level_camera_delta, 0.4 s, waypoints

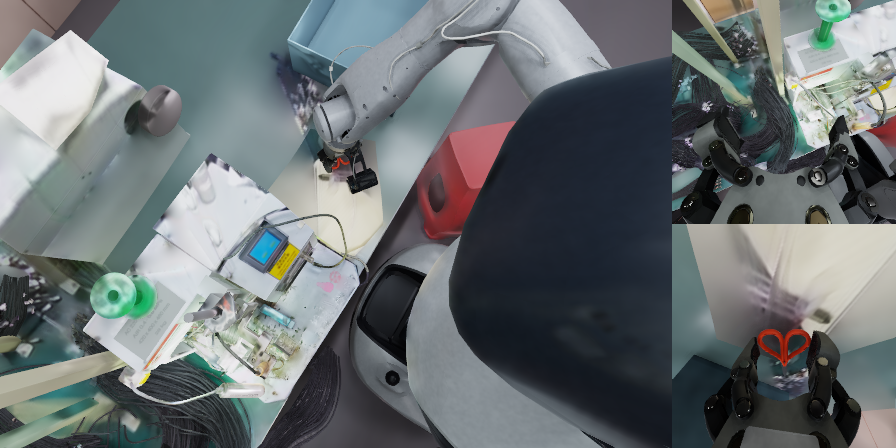R 8 948 343, -1 100 0, -92 -1 -39, 68. L -303 602 -255, -50 57 65, 80 1 60, 121. Camera 975, 0 98 18, 100 0 0

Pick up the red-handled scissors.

R632493467500447500495
